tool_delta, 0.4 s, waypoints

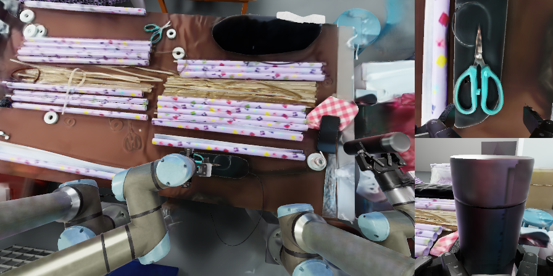R 580 685 77, -10 37 92, 99 1 10, 66. L -104 710 -9, -1 100 0, -7 0 -100, 88. Camera 820, -5 99 15, 100 5 0

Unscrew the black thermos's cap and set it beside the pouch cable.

R501502499500500500459 L610433418500500501500
